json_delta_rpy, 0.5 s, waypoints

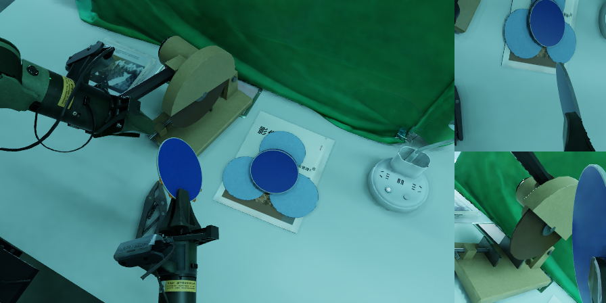R 264 -85 239, 85 52 3, 41 -70 58, 3. L 308 12 326, 42 -44 -79, 24 -79 56, 27. Camera 106 -265 829, 41 23 -88, 50 -87 1

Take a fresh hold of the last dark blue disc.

{"right": {"grip": 0.00}, "left": {"position": {"x": -8.3, "y": -47.8, "z": -45.6}, "rotation": {"roll": -5.7, "pitch": 11.1, "yaw": 4.3}, "grip": 0.26}}
